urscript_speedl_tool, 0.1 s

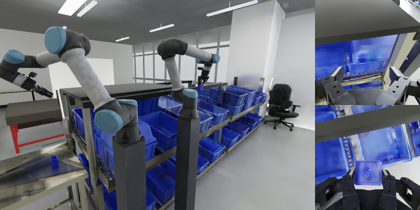R 454 146 1568, -19 94 29, 87 2 50, 44. L -707 169 989, 68 60 42, 52 0 -85, 85. Camera 702, 0 23 97, 100 0 0

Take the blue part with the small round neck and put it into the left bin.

speedl(in_tool([-0.057, 0.128, 0.240, -0.12, 0.14, 0.40]), a=5) # right
rq_move(243) # right
speedl(in_tool([-0.282, -0.009, 0.058, 0.05, 0.01, -0.03]), a=5) # left
rq_move(0) # left
